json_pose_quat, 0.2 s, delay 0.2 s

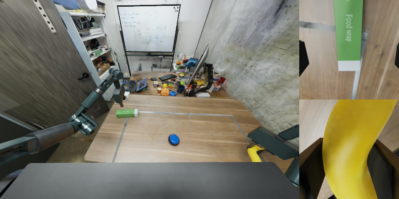R 257 -654 113, -9 12 -99, -82 -58 0, 34. L 609 236 193, 0 1 -100, 100 4 0, 80. Base. Camera 106 0 721, 71 0 -70, 0 -100 -1
{"right": {"position": [0.257, -0.654, 0.113], "rotation": [0.033, -0.886, 0.459, 0.065], "gripper": 0.034}, "left": {"position": [0.609, 0.236, 0.193], "rotation": [0.002, -0.691, -0.722, -0.002], "gripper": 0.080}, "base": [0.000, 0.000, 0.000]}

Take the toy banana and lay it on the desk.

{"right": {"position": [0.261, -0.658, 0.142], "rotation": [0.030, -0.887, 0.458, 0.056], "gripper": 0.000}, "left": {"rotation": [0.001, -0.691, -0.722, -0.003]}}
